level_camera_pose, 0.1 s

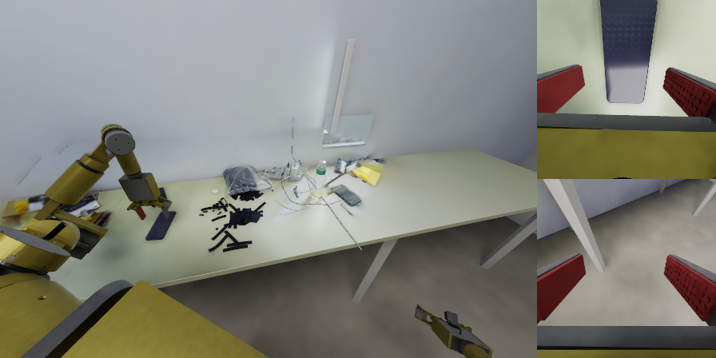R 619 804 289, 32 67 67, 91 -3 -41, 83. L -452 540 522, 0 100 1, 100 0 7, 83. Base. Head 24 34. Camera 597, 0 56 83, 100 0 0
R655701322532567567591497459083 L387635381500600501600500507083 B500500500 E500500

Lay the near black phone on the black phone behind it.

L388640383500600501600500505083
